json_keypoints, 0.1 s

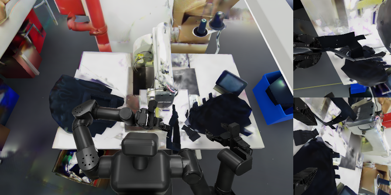R 264 -444 237, 76 30 -58, 37 -93 0, 105. L 257 -163 210, -1 -65 -76, -19 -75 64, 9. Camera -126 -27 1260, 51 0 -86, 0 -100 0
{"right": {"points": [173.5, -480.3, 305.9, 241.5, -385.9, 236.8, 287.4, -502.4, 236.3]}, "left": {"points": [257.8, -85.4, 301.0, 253.8, -173.9, 218.8, 259.3, -152.4, 200.4]}}

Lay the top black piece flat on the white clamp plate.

{"left": {"points": [260.4, -74.0, 288.0, 257.1, -156.5, 200.4, 260.8, -141.1, 188.1]}}
